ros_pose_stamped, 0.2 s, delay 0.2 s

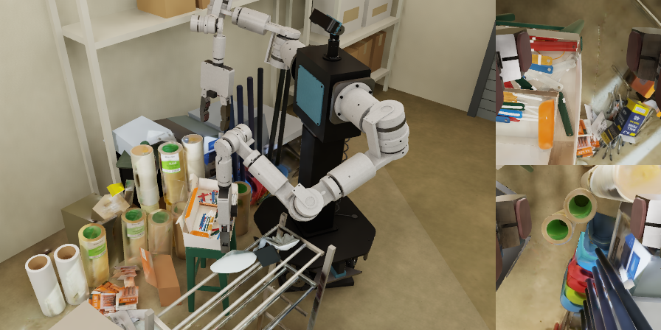R 377 -329 717, 10 0 -99, 52 -85 5, 101. L 495 190 497, -3 -9 -100, 41 91 -9, 101. Camera 882 1464 1756, -29 -77 -56, -94 35 0
right_pose: {position: {x: 0.3774, y: -0.3288, z: 0.7165}, orientation: {x: 0.961, y: 0.273, z: 0.048, w: 0.015}}
right_gripper: {position: 0.1010}
left_pose: {position: {x: 0.4951, y: 0.1899, z: 0.4965}, orientation: {x: -0.211, y: -0.976, z: 0.047, w: 0.007}}
left_gripper: {position: 0.1014}

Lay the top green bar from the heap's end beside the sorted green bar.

right_pose: {position: {x: 0.3775, y: -0.3291, z: 0.7164}, orientation: {x: 0.961, y: 0.274, z: 0.048, w: 0.015}}
right_gripper: {position: 0.1008}
left_pose: {position: {x: 0.4911, y: 0.1892, z: 0.4974}, orientation: {x: -0.211, y: -0.976, z: 0.055, w: 0.012}}
left_gripper: {position: 0.1008}
